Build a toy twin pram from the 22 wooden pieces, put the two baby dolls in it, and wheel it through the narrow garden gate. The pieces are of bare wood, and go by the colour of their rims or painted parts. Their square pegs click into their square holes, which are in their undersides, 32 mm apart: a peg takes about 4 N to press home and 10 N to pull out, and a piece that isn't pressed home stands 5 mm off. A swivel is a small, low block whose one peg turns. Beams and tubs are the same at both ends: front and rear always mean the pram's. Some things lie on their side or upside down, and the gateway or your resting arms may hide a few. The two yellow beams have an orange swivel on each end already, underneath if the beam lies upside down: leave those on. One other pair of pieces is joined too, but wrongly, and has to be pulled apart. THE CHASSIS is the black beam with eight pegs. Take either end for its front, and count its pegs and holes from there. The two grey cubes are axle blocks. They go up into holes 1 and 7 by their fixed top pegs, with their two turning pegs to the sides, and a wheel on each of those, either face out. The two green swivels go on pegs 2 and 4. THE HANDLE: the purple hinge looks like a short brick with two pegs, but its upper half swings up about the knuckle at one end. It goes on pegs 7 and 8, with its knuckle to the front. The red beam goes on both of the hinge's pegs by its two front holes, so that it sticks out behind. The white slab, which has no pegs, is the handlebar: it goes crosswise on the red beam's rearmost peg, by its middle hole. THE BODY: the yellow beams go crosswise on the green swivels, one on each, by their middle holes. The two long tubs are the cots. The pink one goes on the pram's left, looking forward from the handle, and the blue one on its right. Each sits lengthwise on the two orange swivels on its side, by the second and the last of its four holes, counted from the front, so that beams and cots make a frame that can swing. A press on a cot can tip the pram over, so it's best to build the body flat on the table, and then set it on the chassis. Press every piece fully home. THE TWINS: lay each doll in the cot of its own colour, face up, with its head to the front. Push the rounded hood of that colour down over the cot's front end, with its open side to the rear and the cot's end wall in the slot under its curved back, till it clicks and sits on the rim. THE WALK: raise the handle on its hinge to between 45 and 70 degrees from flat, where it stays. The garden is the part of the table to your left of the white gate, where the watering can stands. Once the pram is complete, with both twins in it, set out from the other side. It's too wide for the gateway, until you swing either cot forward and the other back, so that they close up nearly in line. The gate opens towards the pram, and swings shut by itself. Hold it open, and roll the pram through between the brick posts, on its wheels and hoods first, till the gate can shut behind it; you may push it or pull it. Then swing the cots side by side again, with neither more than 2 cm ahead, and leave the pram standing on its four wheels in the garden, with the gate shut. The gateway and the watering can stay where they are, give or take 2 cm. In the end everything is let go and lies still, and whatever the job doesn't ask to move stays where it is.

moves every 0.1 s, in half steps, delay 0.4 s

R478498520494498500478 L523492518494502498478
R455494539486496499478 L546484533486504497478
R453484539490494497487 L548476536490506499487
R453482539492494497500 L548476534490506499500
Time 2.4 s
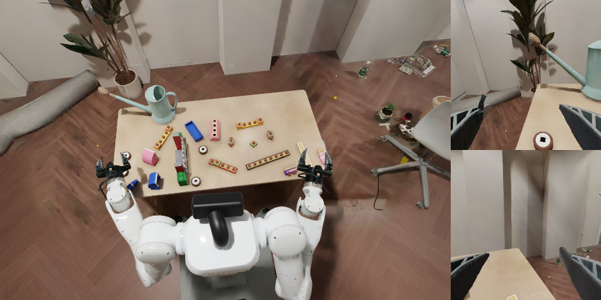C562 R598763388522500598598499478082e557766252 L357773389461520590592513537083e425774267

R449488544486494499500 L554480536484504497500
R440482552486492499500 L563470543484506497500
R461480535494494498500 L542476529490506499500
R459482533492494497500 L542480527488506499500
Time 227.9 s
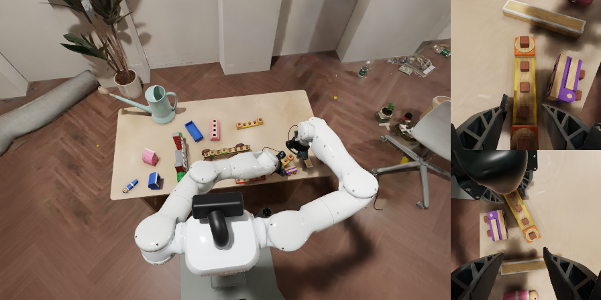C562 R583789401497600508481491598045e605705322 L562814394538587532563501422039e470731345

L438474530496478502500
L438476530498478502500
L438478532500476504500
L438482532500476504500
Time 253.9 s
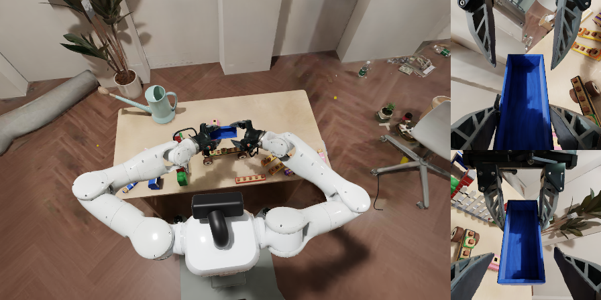C562 R500747405424545547492422562070e604726318 L488750407563545563508577437052e383706322

R487506509
R487506507
R489506507
R489506507
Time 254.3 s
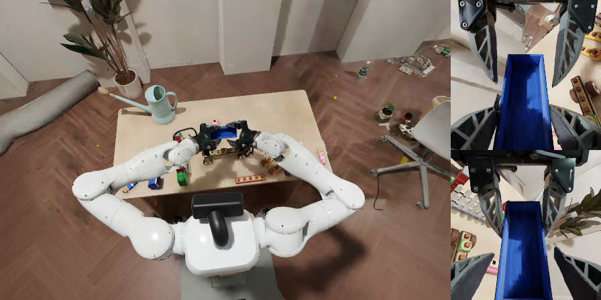C562 R497749407424544548493422562070e602728321 L488750407563545563508577437052e383706322

R494502506500500500460
R498500502500500500460
R500500500500500500460
R500500500500500500460
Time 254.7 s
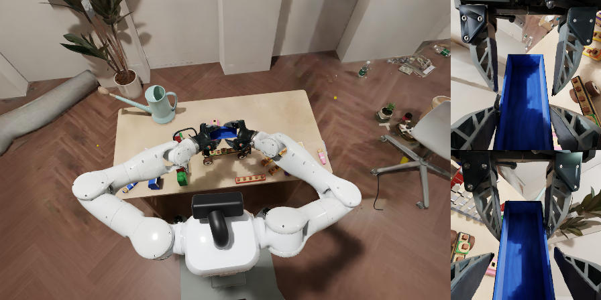C562 R495750408424544548493422562070e601730323 L488750407564545563508577437052e383706322

R500500500500500500460
R500500500500500500460
hold
hold
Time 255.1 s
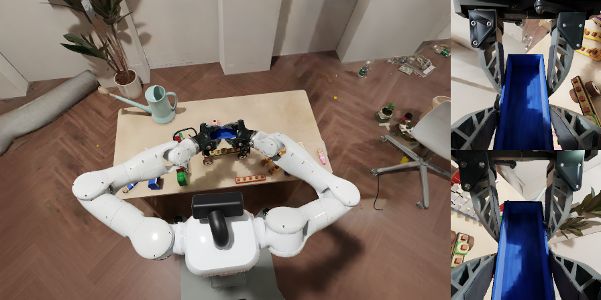C562 R494750408424544548493422562052e600730323 L488750407564545563508577437052e383706322

hold
hold
L500500500500500500518
L500500500500500500518
L500500500500500500516
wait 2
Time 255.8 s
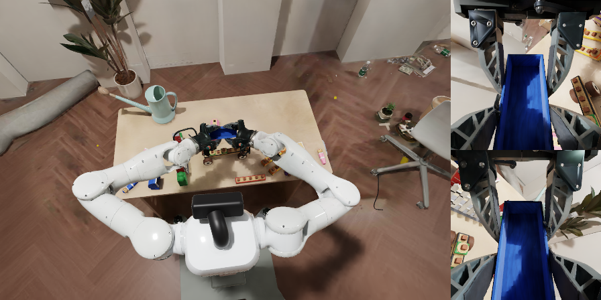C562 R494750408424544548493422562052e600730323 L488750407564545563508577437052e383706322

hold
hold
L485490485
L472480474
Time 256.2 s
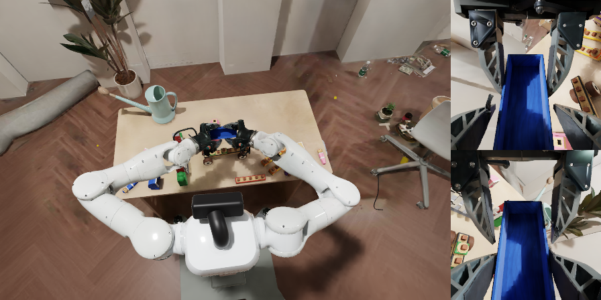C562 R494750408424544548493422562052e600730323 L488750407564545563508577437069e382706320

L468480472
L483488483
L487492485
L485490485
L483490487
L487492489
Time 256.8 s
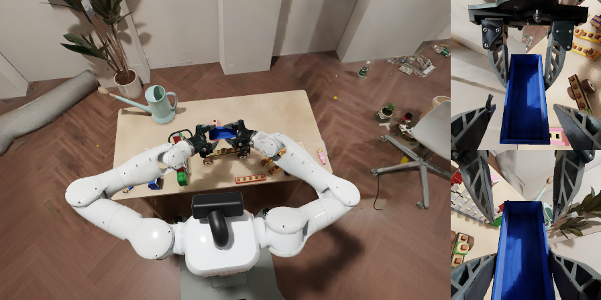C562 R494750408424544548493422562052e600730323 L484747403564544563508577437069e380705316

L489494489
L489492489
L489492491
L489494491
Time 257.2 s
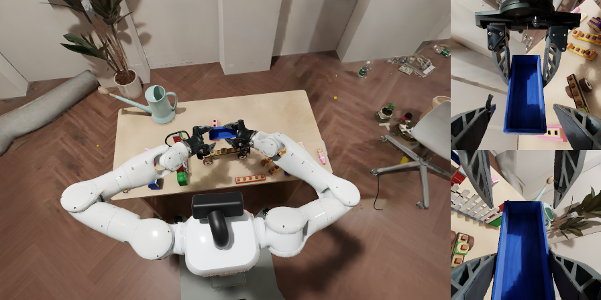C562 R494750408424544548493422562052e600730323 L481745400564544563508577437069e378705311

L492498493
L496500498
hold
hold
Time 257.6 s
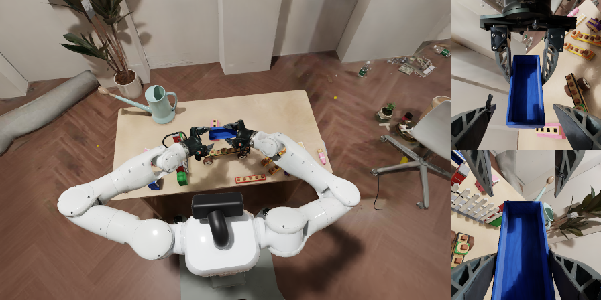C562 R494750408424544548493422562052e600730323 L479744398564544563508577437069e377705309

hold
R528512498498508504490 L485492487494494498500
R555524494495516508490 L472484476488490497500
R557528490496516506490 L476482476490490497500
R557530488494516506490 L482496499490488495500
R561530488491516507490 L485512513486486493500
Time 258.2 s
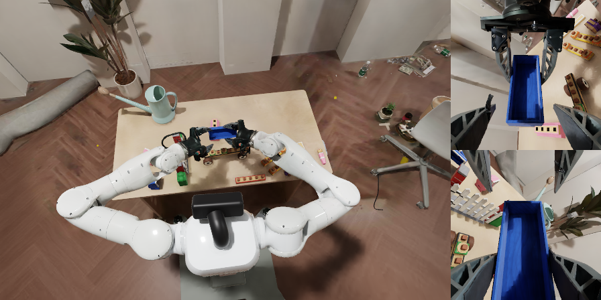C562 R495750408424544549494422562052e601730322 L478744397563545563509577437069e376704307

R569536487491518507490 L482518521484484493500
R547524489496512506490 L487512515490490495500
R547526489494512506490 L491514519490488495500
R557528490491514509490 L492520525486484495500
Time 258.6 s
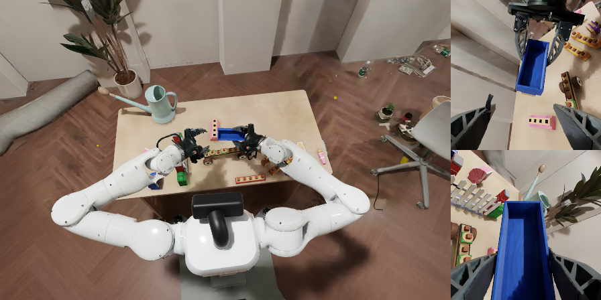C562 R507756407429541557508425565052e606725313 L473742396559549565518570431069e375704303

R571536487489516509490 L494524528484484495500
R549528490492512503490 L497516520490490495500
R551528492490512503490 L495518520490488495500
R557526492489514509490 L492522525486482493500
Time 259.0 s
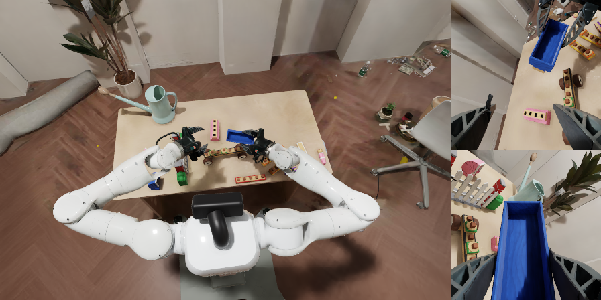C562 R516760406431539561518427566052e610720307 L471745399555551566526564428069e375704305

R573534491487516509490 L494524530486482493500
R551526492492510505490 L497516520492488495500
R551526494490510505490 L495518520492488495500
R559528492487514509490 L492522525488484495500
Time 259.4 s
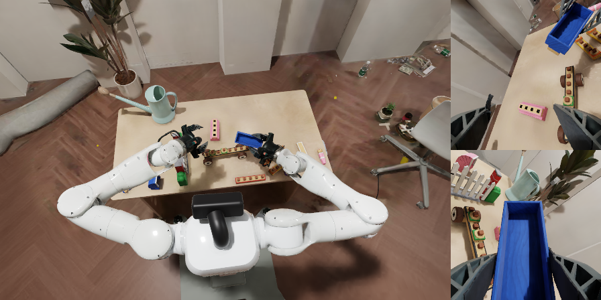C562 R528765404435540565529434569052e612713301 L470749404550556567538555426069e377705310

R575534491485518507490 L492526529486480493500
R551524492490510503490 L497516520492488495500e509518517
R551522494488510505490 L495518520492488495500e509520517
R559526492485512509490 L494520526488482493500
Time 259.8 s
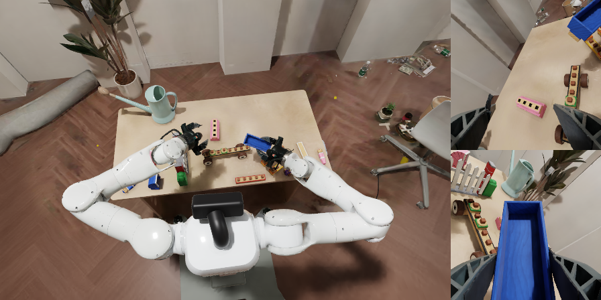C562 R539771403438541567539442571052e613708298 L468753409545559567547548426069e379706314

R573534491483516509490 L494524530488480493500
R551524494488510505490 L497516520492488495500
R549522492488510505490 L495518520492486495500
R559526490483514507490 L492522525490480493500
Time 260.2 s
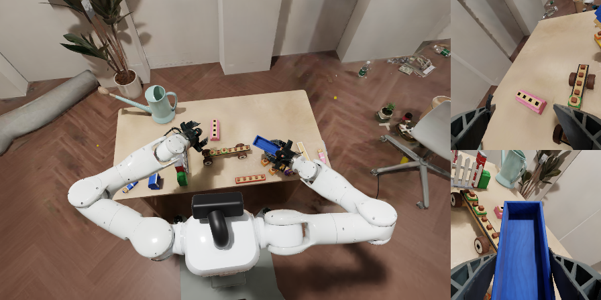C562 R548775401441543568547449573052e613704296 L467756413541561568556542429069e381709318

R573534489479516507490 L494526530491480491500
R573532491479516507490e498482504 L492526531491478491500
R573532491477516506490e498484506 L492528531491476491500
R567534487477514506490 L494526530491478491500
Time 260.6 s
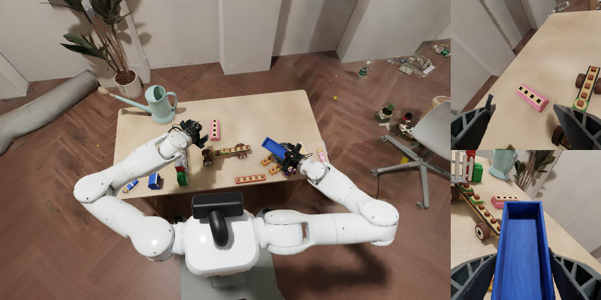C562 R559780400444547568555460573052e613702295 L466759418535563569566535434069e384711322

R567534489478514504490 L492528531491478491500
R569530491478516504490 L490528533493476491500
R561526494480514505490 L494526530493478491500
R554534502478516504490 L494530534493476491500
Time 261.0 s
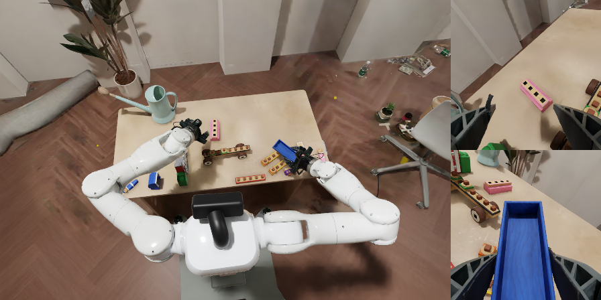C562 R574787397449556566566477571052e612699295 L464765424527566570579526444069e388715327

R555542510473518506490 L489532541493470489500
R533526510482512505490 L492526525495480492500
R500520528492508503490 L494526528495478492500
R473524540492506503490 L489530535495470490500
